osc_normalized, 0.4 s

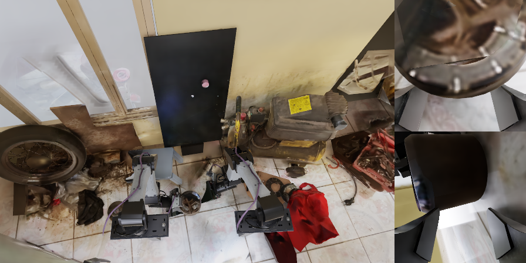R 171 -35 50, -19 90 -39, 23 -35 -91, 71. L 156 97 29, 0 -89 -45, -100 2 -4, 87. Camera -112 34 1413, 46 -3 -89, -4 -100 1

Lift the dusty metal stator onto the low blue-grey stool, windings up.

[0.000, 0.006, 0.000, 0.000, 0.000, 0.000, -0.65, 0.000, -0.003, -0.001, 0.005, 0.004, -0.001, -1.00]
